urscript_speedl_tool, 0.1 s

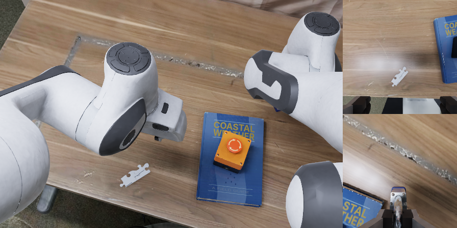R 286 914 518, -2 100 4, 97 1 26, 9. L -70 808 357, -2 100 1, 96 2 -27, 75. Camera 1038, 0 90 44, 100 0 0

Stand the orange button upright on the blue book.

speedl(in_tool([0.102, -0.243, 0.012, 0.02, -0.01, -0.13]), a=5) # right
rq_move(255) # right
speedl(in_tool([-0.096, -0.209, -0.090, -0.01, 0.03, -0.11]), a=5) # left
rq_move(0) # left
